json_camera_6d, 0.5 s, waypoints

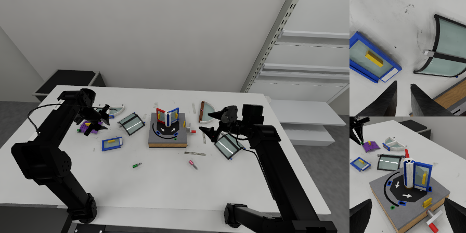R 136 22 620, -77 -16 61, 56 -61 55, 87. L -353 51 739, 18 48 86, 44 -82 36, 16. Camera 739, 3 -64 -77
{"right": {"position": [0.136, 0.022, 0.620], "rotation": [-0.287, -0.772, -0.567, 0.565, -0.614, 0.551], "gripper": 0.087}, "left": {"position": [-0.353, 0.051, 0.739], "rotation": [-0.881, -0.308, 0.360, 0.436, -0.823, 0.363], "gripper": 0.016}}

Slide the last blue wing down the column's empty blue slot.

{"right": {"position": [0.136, 0.022, 0.621], "rotation": [-0.287, -0.773, -0.566, 0.566, -0.613, 0.551], "gripper": 0.088}, "left": {"position": [-0.365, 0.090, 0.731], "rotation": [-0.972, 0.220, 0.087, -0.152, -0.862, 0.483], "gripper": 0.015}}
